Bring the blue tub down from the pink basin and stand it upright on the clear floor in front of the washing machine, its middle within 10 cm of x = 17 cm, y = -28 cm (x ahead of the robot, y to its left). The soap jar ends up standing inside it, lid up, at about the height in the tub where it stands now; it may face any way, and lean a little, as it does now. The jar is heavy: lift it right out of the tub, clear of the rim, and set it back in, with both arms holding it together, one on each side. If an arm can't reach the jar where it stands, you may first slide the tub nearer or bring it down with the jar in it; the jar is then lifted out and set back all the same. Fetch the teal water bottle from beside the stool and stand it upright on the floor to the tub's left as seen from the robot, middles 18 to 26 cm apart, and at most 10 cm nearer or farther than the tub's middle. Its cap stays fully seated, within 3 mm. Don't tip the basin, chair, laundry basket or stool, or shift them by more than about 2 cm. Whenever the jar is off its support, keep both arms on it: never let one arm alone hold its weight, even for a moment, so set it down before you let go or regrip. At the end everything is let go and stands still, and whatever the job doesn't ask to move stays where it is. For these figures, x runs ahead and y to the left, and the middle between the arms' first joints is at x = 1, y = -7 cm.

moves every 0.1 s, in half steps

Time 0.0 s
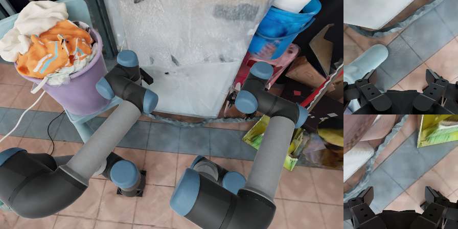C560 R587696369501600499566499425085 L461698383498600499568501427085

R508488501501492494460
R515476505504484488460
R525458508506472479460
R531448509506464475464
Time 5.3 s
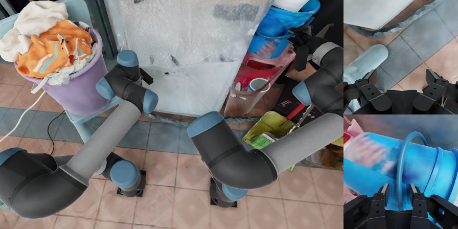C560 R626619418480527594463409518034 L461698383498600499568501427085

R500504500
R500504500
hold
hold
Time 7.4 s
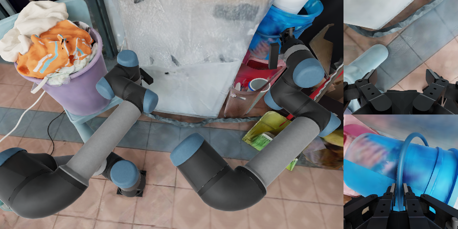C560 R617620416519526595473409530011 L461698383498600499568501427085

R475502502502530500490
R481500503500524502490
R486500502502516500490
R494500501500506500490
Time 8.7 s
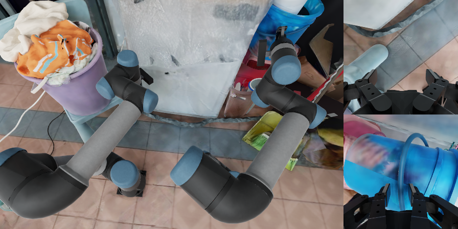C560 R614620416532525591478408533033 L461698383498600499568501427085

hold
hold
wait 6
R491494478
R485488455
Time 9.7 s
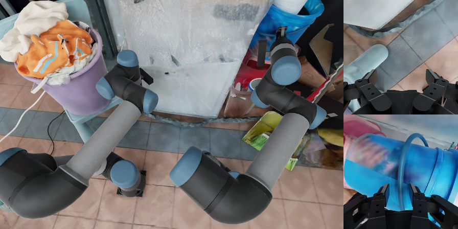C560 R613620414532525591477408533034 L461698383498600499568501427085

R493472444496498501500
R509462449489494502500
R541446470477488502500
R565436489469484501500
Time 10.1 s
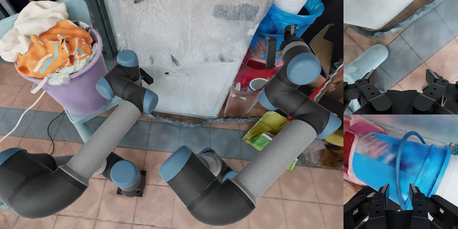C560 R617612407527534590477412541034 L461698383498600499568501427085

R583426504465482502500
R584428504465482502500
R574438504469484503500
R564446503473486502500
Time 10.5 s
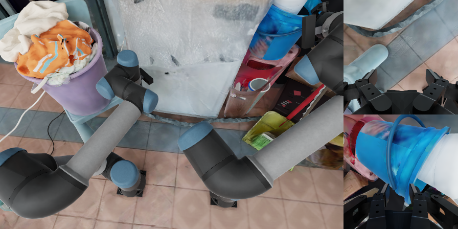C560 R631600407517553583473422556034 L461698383498600499568501427085

R536470502486494500500
R516486501494498499500
hold
hold
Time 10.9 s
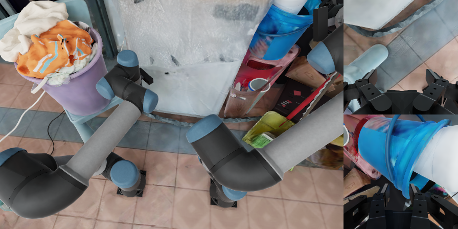C560 R634597408516557581471424559034 L461698383498600499568501427085

hold
hold
R504508513500498500538
R510516528500496500538
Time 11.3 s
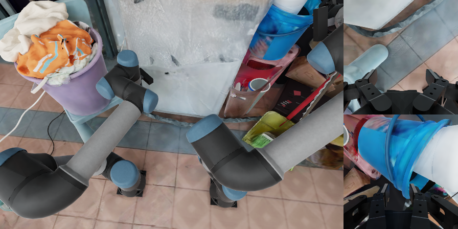C560 R634598409515557581471424559041 L461698383498600499568501427085

R514524539498494500537
R514526539498494500526
R512526538498496500514
R508526540
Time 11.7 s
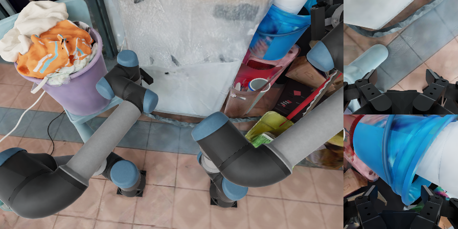C560 R637602416513557581469425558072 L461698383498600499568501427085

R506528539
R506530537
R507526532
R506522525
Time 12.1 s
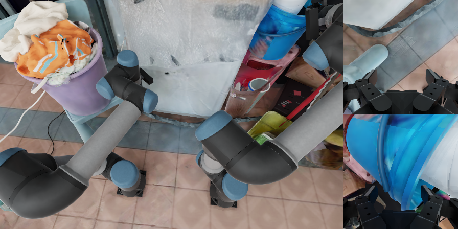C560 R638606422513557581469425558072 L461698383498600499568501427085

R502514514
R501508506
R500504502
R502504500
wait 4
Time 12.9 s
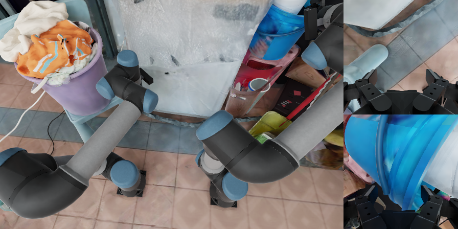C560 R638607423513557581469425558072 L461698383498600499568501427085

R500502500500498500460
R500502500500498500460
R500502500500500500460
R500500500500500500460
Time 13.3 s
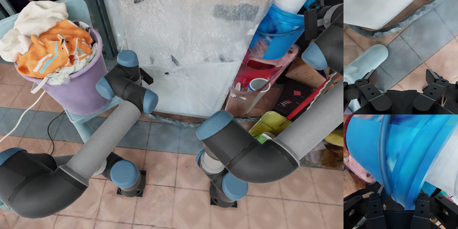C560 R638608423513558581469425558040 L461698383498600499568501427085

R500500500500500500460
R498496500500498500463
R498494500500500500464
R498494500500500498464
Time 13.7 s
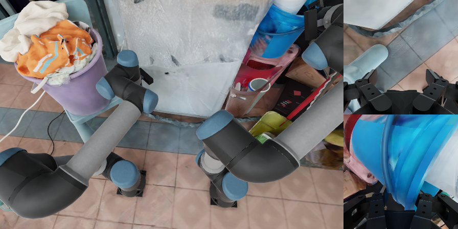C560 R638608423512558580469425559036 L461698383498600499568501427085

R498494500502500498464
R498494500
R498496500
hold
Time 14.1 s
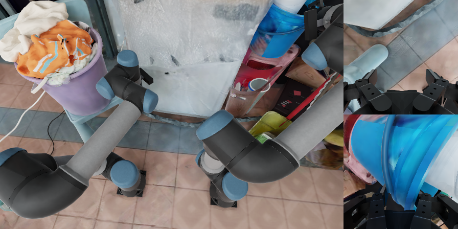C560 R638608423512558581469425558036 L461698383498600499568501427085

hold
hold
hold
hold
hold
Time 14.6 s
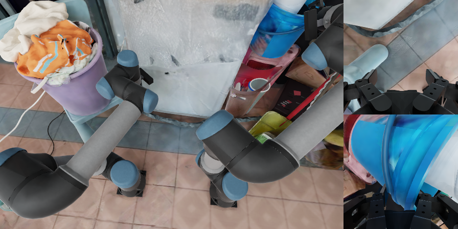C560 R638608423512558581468425558036 L461698383498600499568501427085

hold
hold
R500490500
R500480500
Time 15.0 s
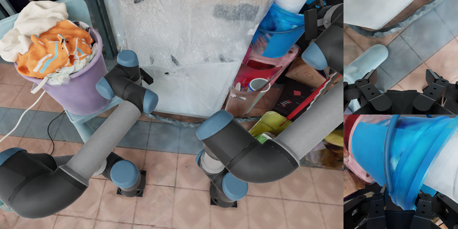C560 R638607423512557581468425558036 L461698383498600499568501427085

R500472500
R500474500
R502474502
R502476502500500500462
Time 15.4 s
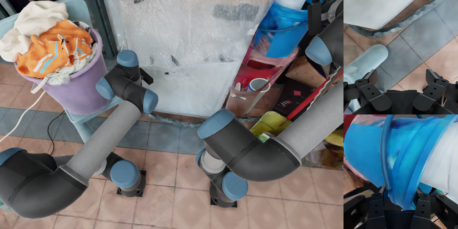C560 R638602423513557581468425558039 L461698383498600499568501427085

R502484502500500502462
R502496500498500502461
hold
R504502503
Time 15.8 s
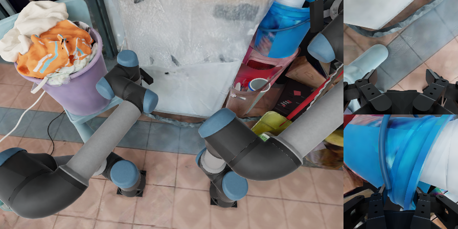C560 R637600423512558581468425558040 L461698383498600499568501427085

R504504503
R504504503
R502504500
R502504500
R502504500
R502504500
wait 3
R505506497502502500490
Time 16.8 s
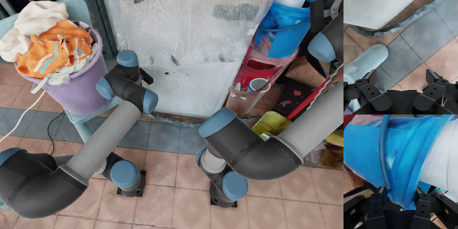C560 R638600423512558581469425558039 L461698383498600499568501427085

R507510495
R510514489502504502490
R508514487502504502490
R509514485504506503490
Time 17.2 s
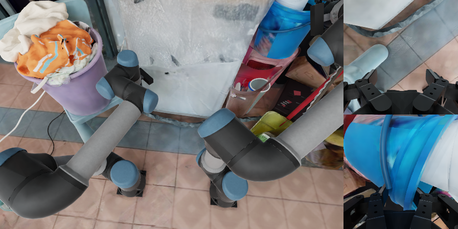C560 R640603421514557581471424559038 L461698383498600499568501427085

R508514487504504501490
R506510489
R504508488502502500490
R501502492
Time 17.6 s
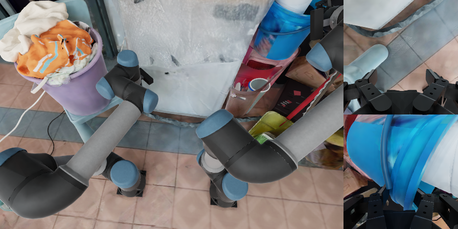C560 R641606420515557581473424558036 L461698383498600499568501427085

R499500494
R498496498
R498496498
R496496499
R496496499
R498496500
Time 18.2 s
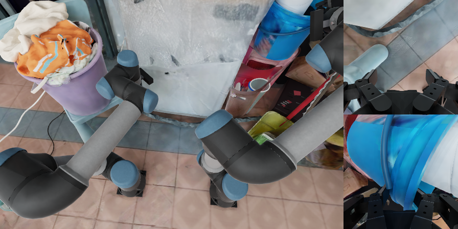C560 R641606419515556581473423558036 L461698383498600499568501427085

hold
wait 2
R498498500500502500536
R498498500500502500536
R500498498500500500536
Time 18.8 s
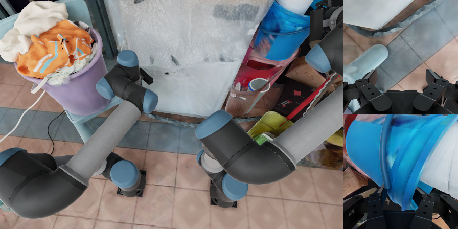C560 R641605419516556581473423558048 L461698383498600499568501427085

R500500500500500500530
R502504500500500500518
R502504500500502502506
R502506500
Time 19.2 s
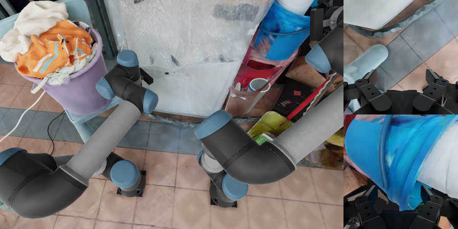C560 R641605419516556582473423558072 L461698383498600499568501427085

R500504500
R502504500
R502504500
R502504500
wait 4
R495498493500504500500
R490496484500510498500
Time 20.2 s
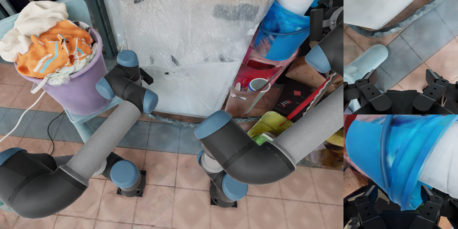C560 R641605418517556581474423558072 L461698383498600499568501427085

R486492477500514498500
R484490477500514498500
R484488477500514498500
R484490477500514498500
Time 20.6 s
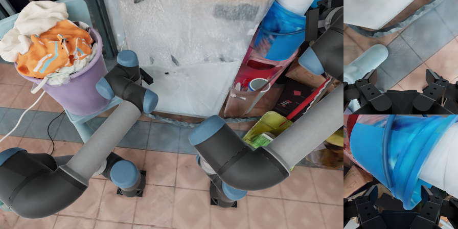C560 R639604414524556579479423560072 L461698383498600499568501427085

R484490477500514498500
R482490477500514498500
R486492486500510498500
R491494492
